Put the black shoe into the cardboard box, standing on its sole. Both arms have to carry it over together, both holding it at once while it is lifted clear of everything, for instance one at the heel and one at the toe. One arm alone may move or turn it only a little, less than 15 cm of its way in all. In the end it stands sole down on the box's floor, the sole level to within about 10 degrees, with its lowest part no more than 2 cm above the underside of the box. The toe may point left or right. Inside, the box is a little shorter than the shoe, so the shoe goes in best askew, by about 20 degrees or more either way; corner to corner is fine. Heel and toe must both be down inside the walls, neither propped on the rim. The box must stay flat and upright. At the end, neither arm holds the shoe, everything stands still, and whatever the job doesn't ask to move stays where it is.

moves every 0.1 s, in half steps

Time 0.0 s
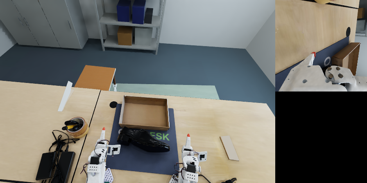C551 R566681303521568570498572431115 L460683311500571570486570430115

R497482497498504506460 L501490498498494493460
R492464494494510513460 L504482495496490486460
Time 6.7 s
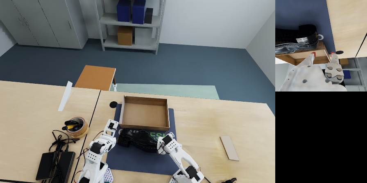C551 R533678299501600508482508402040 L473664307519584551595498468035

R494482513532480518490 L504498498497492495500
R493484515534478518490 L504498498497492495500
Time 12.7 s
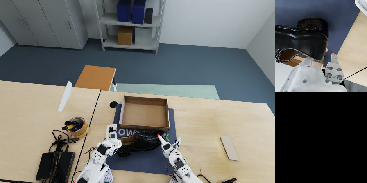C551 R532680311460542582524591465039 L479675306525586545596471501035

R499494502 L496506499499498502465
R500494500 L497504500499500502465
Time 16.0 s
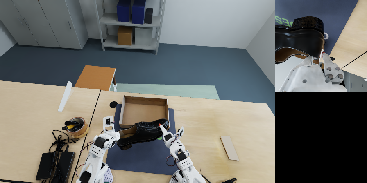C551 R533661320467536587532591475039 L477661311521584549595471508013

R502470548512510505490 L512458546513502500490
R504472565511512506490 L513456560513500500490
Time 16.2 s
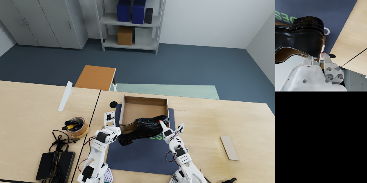C551 R534660325470534589530592475039 L478659316520585550596473509013

R500474547511508506490 L510464544513500500490
R501482550509506505490 L510470544514502499490
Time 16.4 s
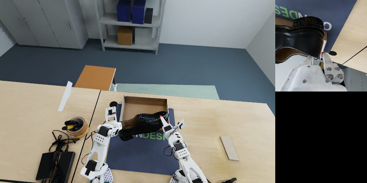C551 R534659330473532591529593476039 L478657320519585550596474509013

R504486565510508503490 L511472559514500499490
R502484558512506505490 L512476554514500499490
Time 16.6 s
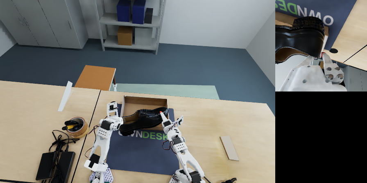C551 R535659336476530592528593476039 L479657326517584551596475510013

R500482557514504501490 L509474552518500497490
R498478566518504500490 L507472558524500496490
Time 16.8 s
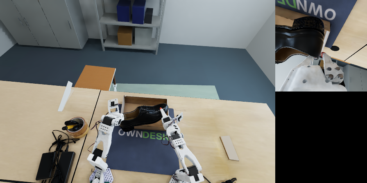C551 R536658342478527594527594479039 L480656332517583553596475510013

R497478557518502500490 L506474549522500495490
R496480549517502501490 L505478541522500495490
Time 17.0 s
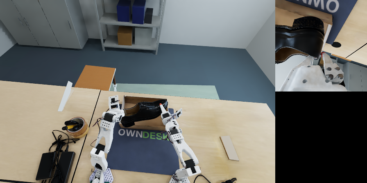C551 R536657348479524595528594483039 L480656337516581556596474510013

R497482544517500501490 L506482536524500493490
R498482537518500500490 L506480533524500493490
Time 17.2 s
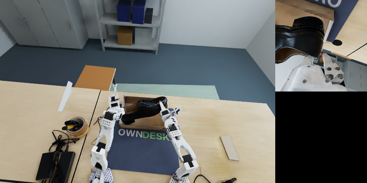C551 R536657352480520596529595487039 L480657340517579559596472510013

R496484530514500499490 L507480526519500495490
R497484523510500500490 L505480519517502496490
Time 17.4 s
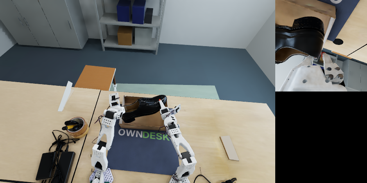C551 R536657355480518596529595488039 L480658343516578560595472510013

R498482519512500502490 L504476517519502495490
R497486516512500502490 L506478515519502495490
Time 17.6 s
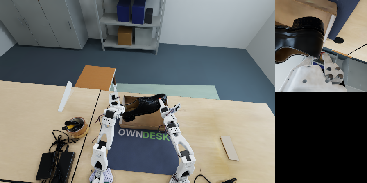C551 R536657357481516597530595491039 L480658344517577562595471510013

R497488516510500500490 L506480515517502496490
R497490516507500501490 L504480514515502497490
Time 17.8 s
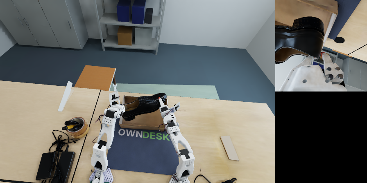C551 R536657358481515597530595491039 L480658345517576562595471510013

R497488516510500500490 L506478515517502496490
R498486512510500500490 L505478512517502496490
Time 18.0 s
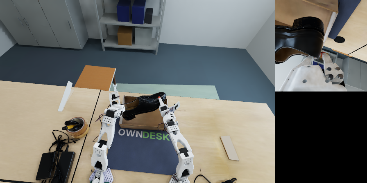C551 R536658360481514597530595492039 L480659346516576563595471510013

R498486506509500502490 L506476508515502497490
R497484503507500504490 L506472502515502497490
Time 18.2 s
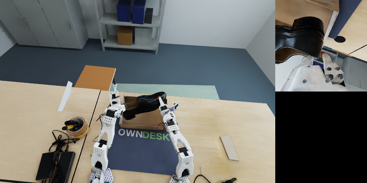C551 R536658360481514597531595493039 L480659347517575564595471510013

R499484502507500504490 L506472502515502497490
R497484500507498501490 L504472501515502497490
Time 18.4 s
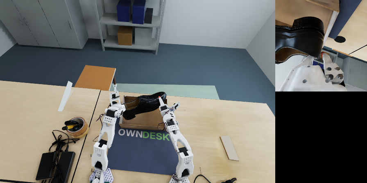C551 R536658360481514597531595493039 L480660347517576563595471510013

R497484500507498501490 L504474501514502496490
R497484500507500504490 L504472501515502497490
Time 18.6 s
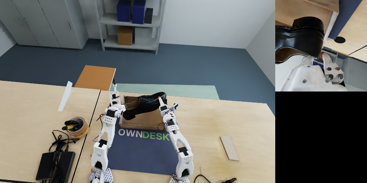C551 R536658360481514597531595492039 L480660347516576563595471510013

R497482500507498504490 L506468499515504497490
R497482500509498502490 L504468501515502497490
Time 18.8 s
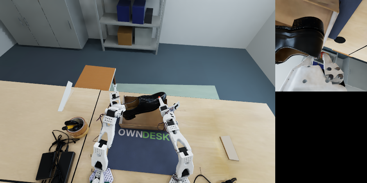C551 R536658360481514597531595492039 L480660347516576563595471510013

R496482499509498502490 L504468501515502497490
R497482500506498502490 L504470501515502497490
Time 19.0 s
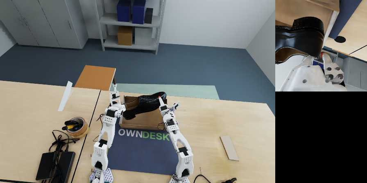C551 R536658360481513597531595493039 L480660347517575563595471510013

R497484500506500502490 L504470501514502496490
R496484499506498502490 L503470500514502496490
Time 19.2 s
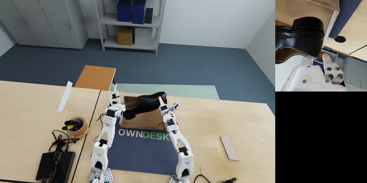C551 R536658360481513597531595493039 L480660347517575564595471510013

R496484499506498502490 L503470500515502497490
R496484499506498502490 L504472501514502496490
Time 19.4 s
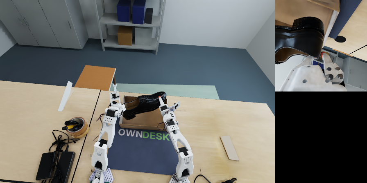C551 R536658360481513597531595493039 L480660347517575564595471510013

R496486499506498502490 L504472498514502496490
R497496503505500504490 L505480504513502497490
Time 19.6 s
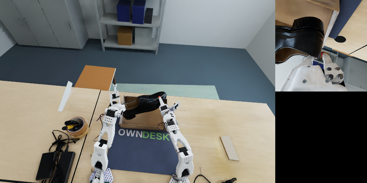C551 R536658361481513597531595493039 L480660347517575563595471510013

R499508504502500504490 L508488506510504498490
R501518506499500504490 L508496509508504499490
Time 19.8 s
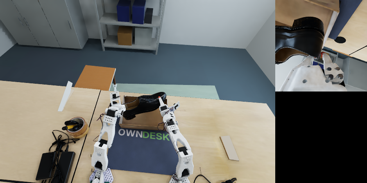C551 R536659361481514597530595492039 L480661348516576563595471510013

R502528507498502506490 L507502511506504499490
R502532507495500506490 L508504509504504501490
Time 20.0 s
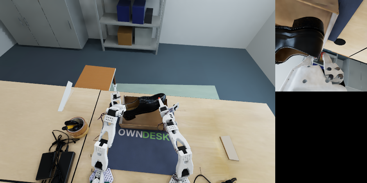C551 R536663361482516597529595490039 L480664348516578561596473510013

R502530504495502506490 L508502509504504501490
R502524504498500506490 L508500509506504499490
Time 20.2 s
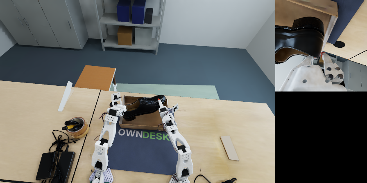C551 R537667362482519597528595486039 L481667349515580558596474511013

R501520506499500504490 L508498509506504499490
R499508504 L508488509510504498490
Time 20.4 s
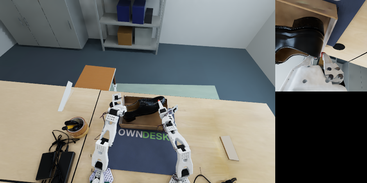C551 R537670362482521596527595484039 L481669349515582556596475511013

R500506503502500504490 L506486508510502498490
R500502503 L508482506511504499490
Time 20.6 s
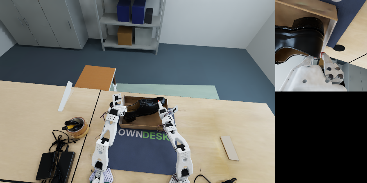C551 R537672362482522596527595483039 L481670350514582555596476511013

R500502503502500504490 L508484506510504498490
R500502503 L506482508511502496490
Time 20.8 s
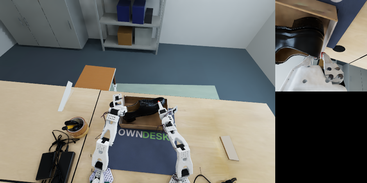C551 R537673362483523596526595482039 L481671350514583554597476511013

R497502503 L506482508511502496490
R497502503502500504490 L508484506510502498490
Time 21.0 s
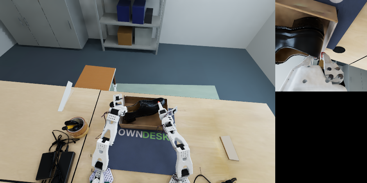C551 R537675362483524596526595481039 L481672350514583553597477511013

R497498503 L505480507513502497490
R497492503 L505474507513502497490
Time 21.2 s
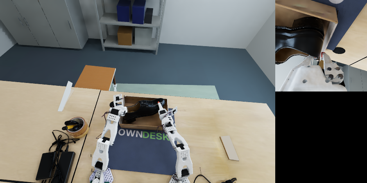C551 R538675362483524596526595481039 L481673350514584553597477511013

R499490502 L506474505514502496490
R497486503506500502490 L503472505514502496490
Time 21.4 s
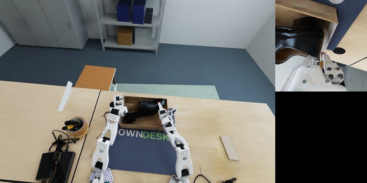C551 R538676362483525595526595480039 L482673350514584552597477511013

R496486502506500502490 L505472504514502496490
R496486502507500504490 L505470504514502496490
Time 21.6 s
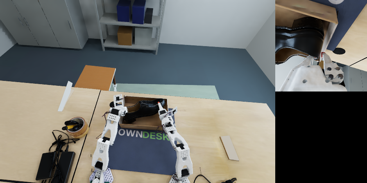C551 R538676362483525595526595480039 L482673350514584552597477511013

R496486502507500504490 L505470504514502496490
R497486503506500502490 L503470505514502496490
R496484502506500502490 L505470504514502496490
R496484502507500504490 L505468504514502496490
R496484502507500504490 L505470504514502496490
R496484502506500502490 L503470505514502496490
R496486502506500502490 L503470505515502497490
R497484503507500504490 L503470505514502496490
R496486502506500502490 L505470504514502496490
R497490500499500502526 L505470504514502496490
R497494497494500501526 L505470504514502496490
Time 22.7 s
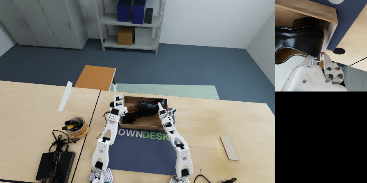C551 R538676362483526595526594479049 L482673350514584552597477511013

R498494490490500500523 L503470505514502496490
R500498482486500499507 L503472505514502496490
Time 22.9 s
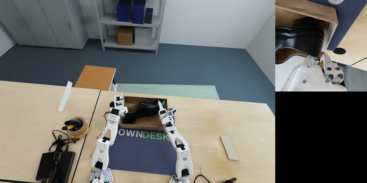C551 R538677361484530594526593475063 L482673350514584552597478510013

R500496474486500499500 L503472505514500496490
R500492472486500499500 L501472506515500494490
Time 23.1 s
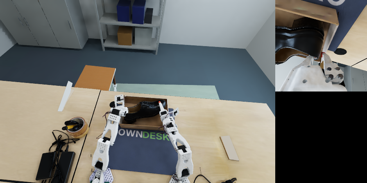C551 R539677358486537592527591468064 L483674350514584552597478509013

R500492469486500499500 L499474507515498494490
R501496464486500499500 L498476509514498496490
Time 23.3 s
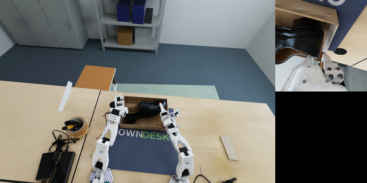C551 R540676356486540590528589464064 L483674350515584552597478508013

R500494462486500499500 L500478510511498496490
R502492463483500499500 L501482511511498496490
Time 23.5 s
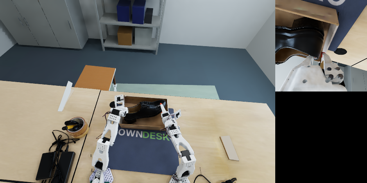C551 R541673352487544589528587461064 L483674350515584552597478508013

R499500476486500499500 L502482510511498496490
R498498480490500500500 L500482510511498496490
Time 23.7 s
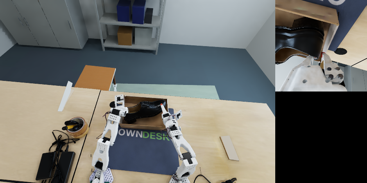C551 R541672350487547587529586458064 L483674350515584552597478508013

R498494480490500500500 L500486510511498496490
R498492483490500500500 L500486510508498496490
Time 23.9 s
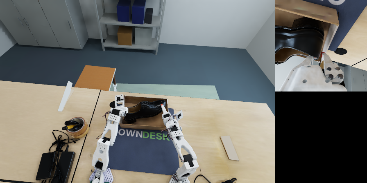C551 R541671348488548587529585456064 L483674350515584552597478508013

R499498486490500500500 L500488510508498496490
R498500490 L501486508508498496490
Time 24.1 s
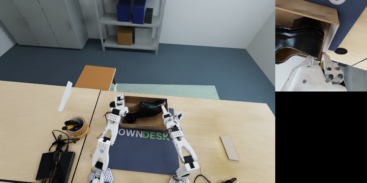C551 R541670347488551585529584454064 L483674350515584553597478508013

R495498493 L499488507508498496490
R497496495494500501500 L498488509508498496490
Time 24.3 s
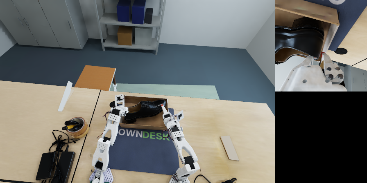C551 R541670346488552584529583453064 L483674350515584553597478508013

R498494493493500499500 L499490507508498496490
R498490493 L499492507508498496490
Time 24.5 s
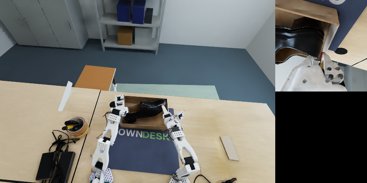C551 R541668345488553584529582451064 L483674350515584553597478508013

R497496495 L499490507508498496490
R496502499 L501490508507498498490
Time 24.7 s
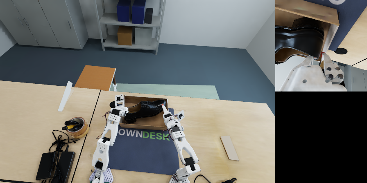C551 R541667345488553584529583452064 L483674350515583553597478508013

R497504500 L499490507505498497490
R496504499 L499488507508498496490
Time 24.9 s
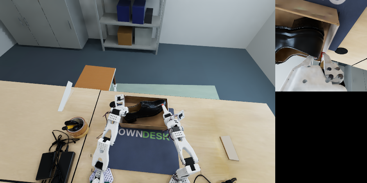C551 R541667345488553584529583452064 L483674351515583553597477508013

R497506497 L499488507508498496490
R497508497 L499488507507498498490
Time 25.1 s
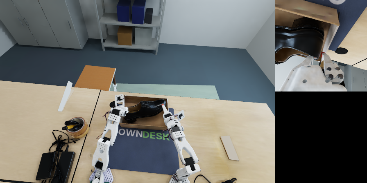C551 R541667345488553584529583452064 L483674351515583553597477508013

R496506499 L499490507505498497490
R496506499 L499488507508498496490
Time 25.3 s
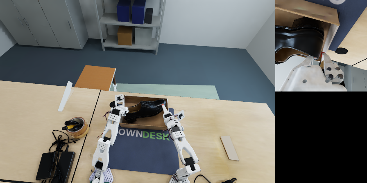C551 R541667345488553584529583452064 L483674351515583553597478508013

R497508497 L499488507508498496490
R497508497 L499488507508498496490
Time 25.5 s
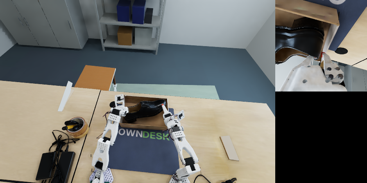C551 R541667345488553584529583452064 L483674351515583553597477508013

R498506499 L499490507505498497490
R497504500 L499490507505498497490
